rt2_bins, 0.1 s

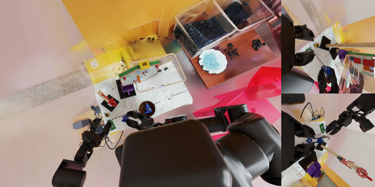R 266 55 58, 69 60 -41, 73 -58 38, 21. L 311 197 40, 59 -57 -57, -70 -72 0, 42. Camera 158 26 900, 24 -13 -96, -45 -89 1

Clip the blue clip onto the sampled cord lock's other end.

0 130 130 131 140 129 119 255 128 128 128 128 128 128 125
